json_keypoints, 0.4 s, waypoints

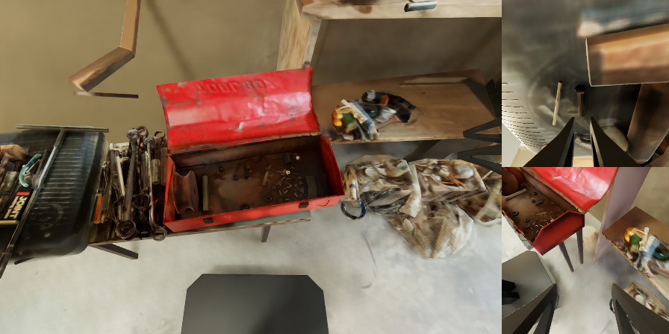R 459 -369 1041, 44 63 -64, 83 -56 0, 56. L 412 681 955, -21 0 -98, 5 -100 -1, 16. Base. Camera 217 24 1367, 50 0 -87, 1 -100 0
{"right": {"points": [406.5, -444.8, 1118.2, 427.3, -347.5, 1041.1, 490.1, -390.5, 1041.4]}, "left": {"points": [437.2, 681.7, 1072.3, 413.0, 663.5, 954.8, 411.4, 699.2, 955.1]}, "base": [0.0, 0.0, 0.000]}

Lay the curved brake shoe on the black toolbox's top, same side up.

{"right": {"points": [406.3, -444.8, 1118.2, 427.5, -347.6, 1041.2, 489.9, -390.3, 1041.5]}, "left": {"points": [437.9, 642.9, 1132.1, 419.9, 619.6, 1014.3, 416.3, 656.0, 1013.4]}}
